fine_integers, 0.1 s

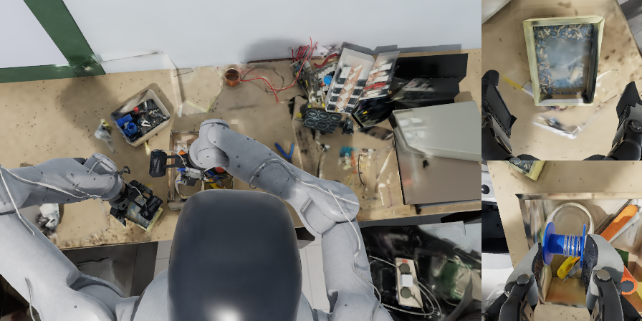R 379 158 162, -11 40 -91, 99 8 -8, 41. L 292 308 68, -12 -23 -97, -89 45 0, 109. Camera 68 -15 1306, 31 1 -95, 7 -100 1
37903,15822,16160,-18892,-20132,-3198,4073,29206,30834,6777,15307,-24764,1947,10892

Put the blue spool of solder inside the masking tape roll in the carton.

37557,16134,12912,-19380,-18929,-2431,0,29211,30843,6754,15316,-24750,1941,10936
